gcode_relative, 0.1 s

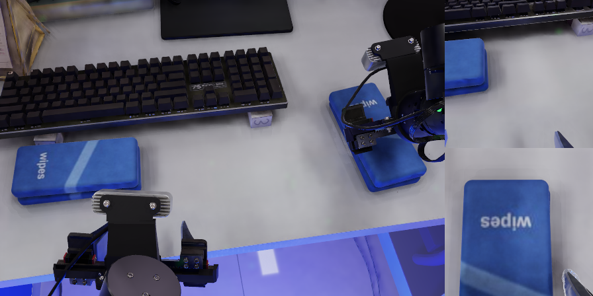R 412 -337 62, 55 3 -84, 6 -100 0, 86. L 320 6 71, 85 -23 -48, -26 -96 -1, 79. Camera 70 -27 611, 53 -12 -84, -23 -97 0

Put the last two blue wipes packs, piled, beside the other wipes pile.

T1 G91 G1 X0.6 Y0.3 Z-4.9 A0.0 B-0.1 C0.0 S86.2
T2 G91 G1 X0.0 Y0.0 Z0.0 A0.0 B0.0 C0.0 S79.9
